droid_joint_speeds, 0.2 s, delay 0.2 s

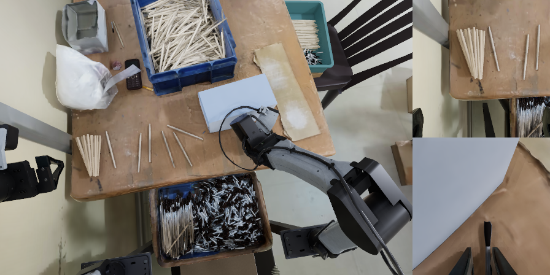R joints 29 108 56 -14 33 52, 382 -205 14, 56 -32 -76, -51 -86 -1, 17. L joints 14 78 98 -84 6 12, 276 359 294, 45 -1 -89, 0 -100 1, 98. Camera 150 12 760, 29 -4 -96, -15 -99 0

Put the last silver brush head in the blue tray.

[0.00, 0.00, 0.00, 0.02, 0.00, 0.00, 1.00, 0.00, 0.00, 0.00, 0.00, 0.00, 0.00, 0.00]
